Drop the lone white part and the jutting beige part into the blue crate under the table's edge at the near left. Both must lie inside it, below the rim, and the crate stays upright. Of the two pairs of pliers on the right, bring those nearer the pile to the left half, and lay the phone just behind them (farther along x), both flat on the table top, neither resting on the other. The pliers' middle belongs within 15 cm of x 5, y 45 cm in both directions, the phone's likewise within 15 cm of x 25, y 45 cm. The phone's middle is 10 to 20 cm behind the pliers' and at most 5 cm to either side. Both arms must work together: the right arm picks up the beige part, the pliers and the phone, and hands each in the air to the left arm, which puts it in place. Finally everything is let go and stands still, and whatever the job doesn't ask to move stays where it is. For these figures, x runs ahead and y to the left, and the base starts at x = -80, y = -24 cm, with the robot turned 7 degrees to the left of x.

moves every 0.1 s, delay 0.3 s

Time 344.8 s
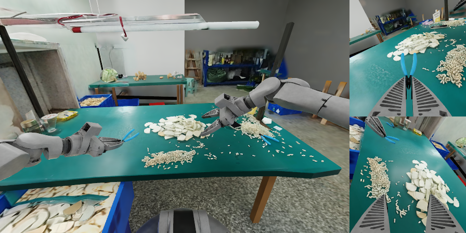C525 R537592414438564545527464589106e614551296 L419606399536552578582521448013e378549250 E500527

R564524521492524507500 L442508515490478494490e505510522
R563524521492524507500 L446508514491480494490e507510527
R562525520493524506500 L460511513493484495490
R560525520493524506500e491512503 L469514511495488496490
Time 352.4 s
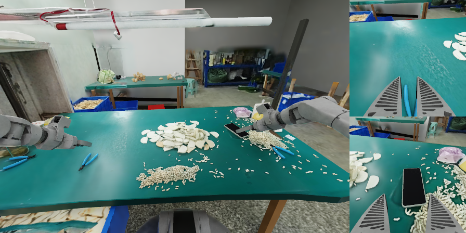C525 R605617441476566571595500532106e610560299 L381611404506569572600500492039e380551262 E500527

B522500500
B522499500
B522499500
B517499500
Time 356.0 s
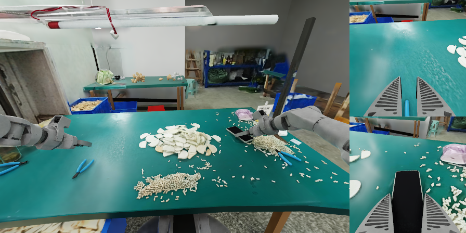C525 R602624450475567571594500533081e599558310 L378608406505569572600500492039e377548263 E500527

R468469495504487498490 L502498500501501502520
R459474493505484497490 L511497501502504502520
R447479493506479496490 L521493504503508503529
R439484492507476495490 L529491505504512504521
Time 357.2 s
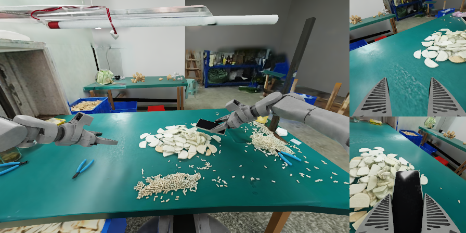C525 R545604439439561551545474585081e599556310 L413601411532559574583520448106e376541265 E500527

R429482489509478494490 L555478514511523504500
R430484488508478494490 L554476515512523503500
R431483489508480494490 L552476515512522502500
R433483489508481493490 L550478514511521501500
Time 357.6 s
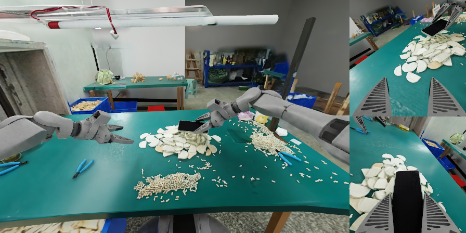C525 R518601434432563537515462591081e589555318 L438598414553554565558533425106e379545274 E500527

R443486490506483494490 L541480512509517501500
R452486492505486496490 L534482510508514500500
R466489494504491497490 L523487507505510500500
R476492495503493498490 L515490505504506500500
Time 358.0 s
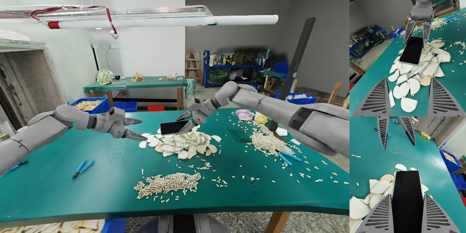C525 R493597429430567525487454588081e575550325 L458593418569549553532545417106e384548287 E500527

R488495497501496499490 L506492504503503499500
R494496499 L501497501
R498497500 L498499500
R499497499 L498499499
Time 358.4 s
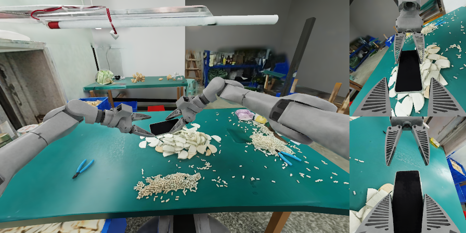C525 R484595428430568521478451585081e566546328 L465590420574547548523550416106e388549294 E500527

R498497499e504499500 L498499499
R498498499
R499494502
R500497501
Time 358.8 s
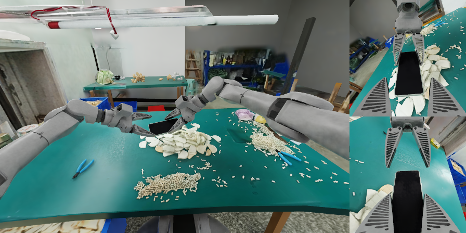C525 R483596427430569520477452585081e565545328 L465590420574547548522550417106e389549295 E500527

R500498500
hold
hold
hold
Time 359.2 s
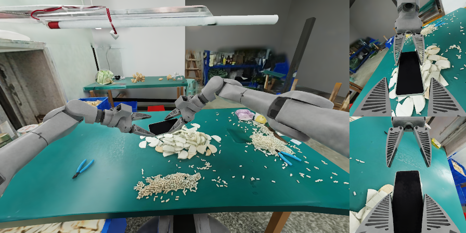C525 R483595427430568520477451584081e565545328 L465590420574546548523550417106e388548294 E500527

hold
hold
hold
L504502503
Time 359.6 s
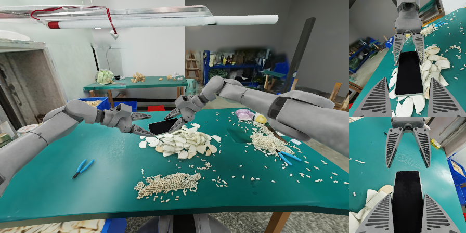C525 R483595427430568520477451584081e565545328 L465590420574546548523550417106e388549295 E500527

L509505505
L516508510
L521511514
L521509514
L518507512500499500500
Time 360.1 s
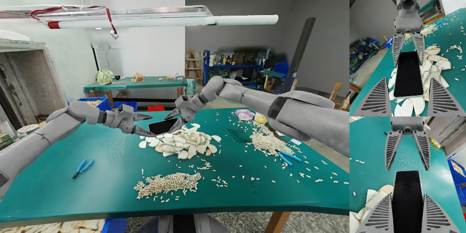C525 R483595427430568520477451584081e566545328 L468592422574546548523550416106e390550296 E500527

L512504508
L506503505
L501501504500500500460
L500500502500500500460
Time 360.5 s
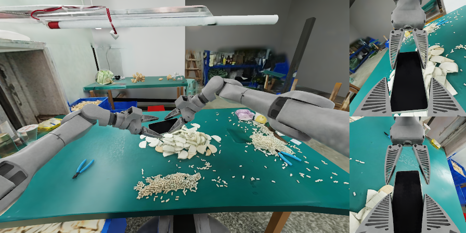C525 R483595427430568520477451584081e566545328 L476596426574546548524550416107e394552301 E500527

L500500501501500501473
L500500501501500501475
L500499501500500501475
L500499501500500501475
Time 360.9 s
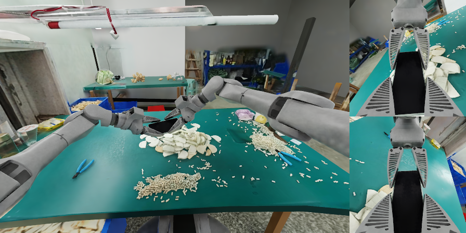C525 R483595428430568521477451584081e566545328 L476596427574546548524549416086e395552301 E500527

L500500500
hold
hold
hold
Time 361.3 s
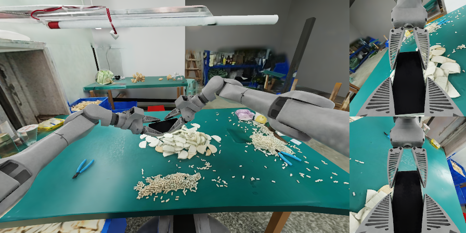C525 R483595428430568521477451584081e566545328 L476596427574546549524550416086e395552302 E500527

hold
R500500500500500500533
R500500500500500500533
R500500500500500500525
R500500500500500500505
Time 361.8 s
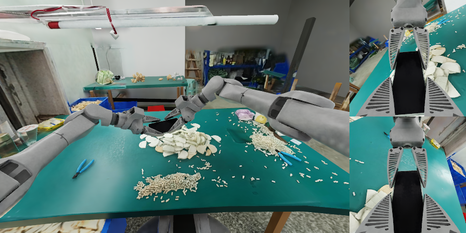C525 R483595428430568521477451584097e566545328 L476596427574547549523550416086e395552301 E500527

hold
hold
hold
R503496499
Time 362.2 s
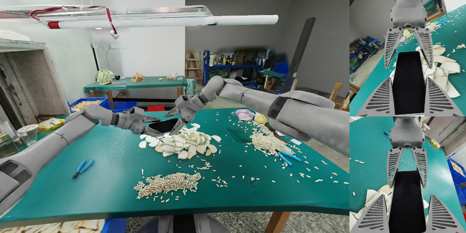C525 R483595428430568521477451584111e567545328 L476596427574547549523550416085e395552301 E500527

R506493498
R517488496 L496498498
R525483494 L492496496
R536482491 L481496495498497499490
R542482488 L471497494496495498490
R541486488e542494488 L456504494494491498490
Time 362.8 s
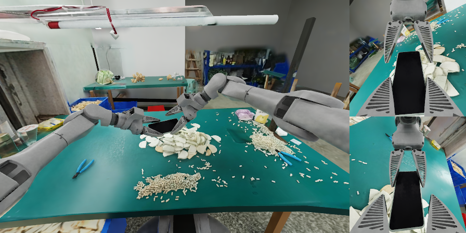C525 R488590425430568520476451584111e573544327 L474596426574547548523550416085e393551300 E500527

R538490489e538493487 L446508494492488497490
R531491495 L439514495490486497490
R521494497 L436517496488485497490
R510498497 L435516497488485497490
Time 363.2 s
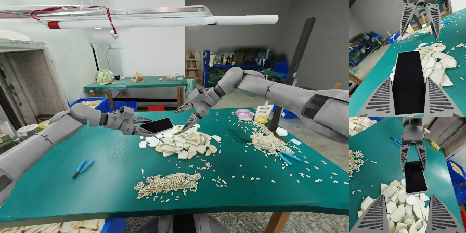C525 R504584420430568520477451584111e588543323 L455596424569549554537541416085e388549293 E500527

R504499499 L434516498489484497490
Re506493499 L434516498489484497490
Re506492499 L434516497488484497490
R502494504 L434514498488484496490
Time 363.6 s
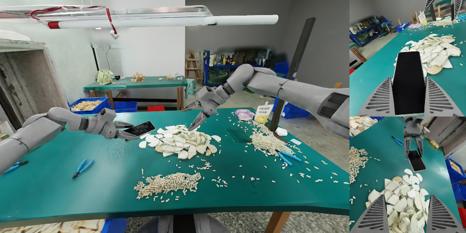C525 R508583419430568521477451584111e592542321 L433602423560554559554527420085e384546287 E500527

R501496503 L435511499489484496490
L438511500490485496490
R501502500 L442511500491486497490
R501502500 L453515501493488498490
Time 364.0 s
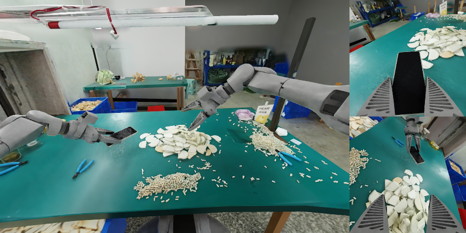C525 R508582419429568520477451584111e593540321 L406609421549562561572512431085e382543286 E500527

Re505492499 L465518502495491498490
Re505491500 L481521501497495498490
R500492503 L492519503
L498517502
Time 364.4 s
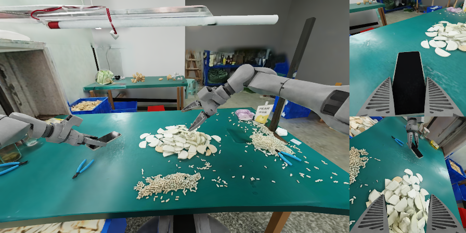C525 R508585418430569520477452585111e594540321 L386617420541568561583502444085e384541290 E500527

L500513501
L501507501
R500502499 L501504501
hold
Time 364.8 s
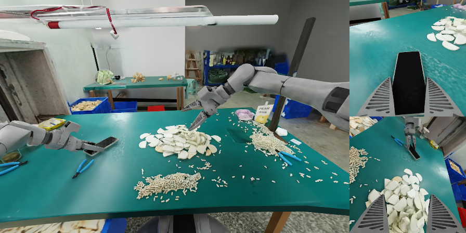C525 R508582419430568521477451584111e594538321 L384624421540567562584500445085e386542294 E500527

Re503495499
Re503495499
R501496502
hold
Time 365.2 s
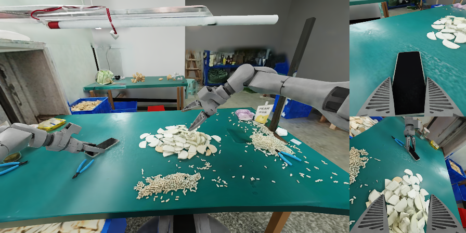C525 R508584418430568520477452584111e595538321 L384625420541567562583500445085e386542295 E500527

hold
hold
hold
hold
hold
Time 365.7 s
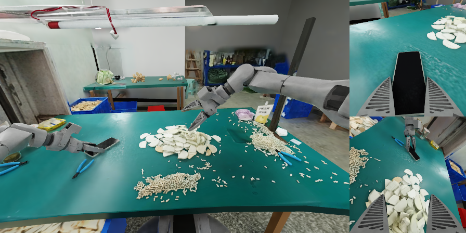C525 R508582419430568521477451584111e595537321 L384625421541567562583501445085e386542295 E500527

L500500500499500500523
L500500500499500500523
L500499500500500500520
hold
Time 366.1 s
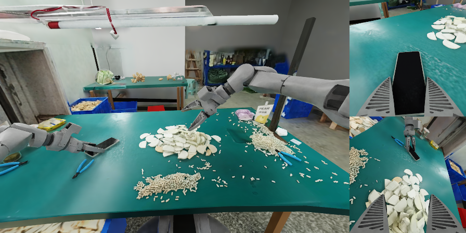C525 R508583419430568521477451584111e595537321 L384625421540568562583501445088e386542295 E500527

hold
hold
hold
L499495498
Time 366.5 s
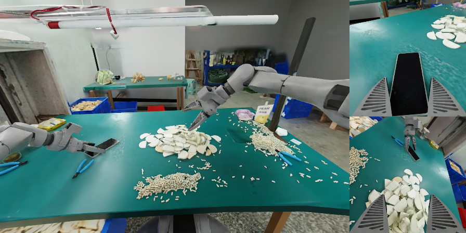C525 R508583419430568521477451584111e595537321 L384625421540568561583501445107e386542295 E500527

L498490497
L495481493
L494474490
L492472488
L492473487
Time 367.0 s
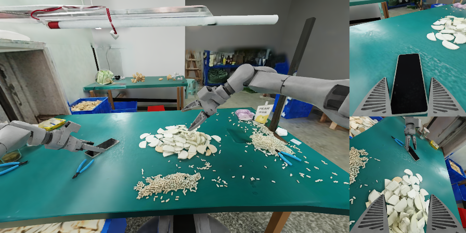C525 R508583419430568521477451584111e595537321 L383621420540568562583501445107e385541292 E500527

L494480490
L497487493
L500494496
L501498498
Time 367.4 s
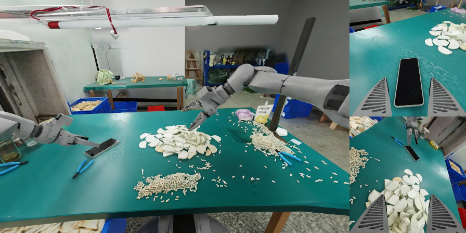C525 R508583419430568521477451584111e595537321 L380610416540568562583501445107e381537287 E500527

hold
hold
hold
hold
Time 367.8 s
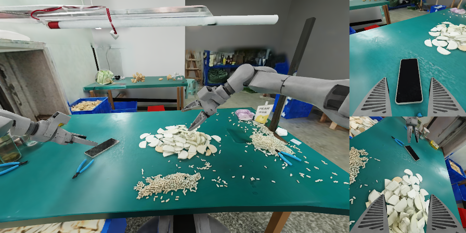C525 R508583419430568521477451584111e595537321 L379609415540568562583501445107e381536286 E500527

hold
hold
hold
hold
hold
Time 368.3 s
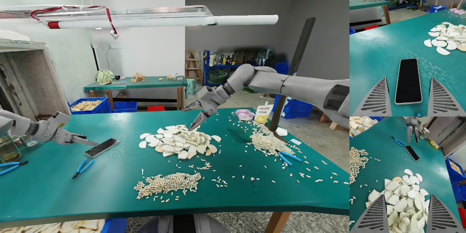C525 R508583419430568521477451584111e595537321 L380609415540568562583501445107e380536286 E500527

hold
hold
hold
hold
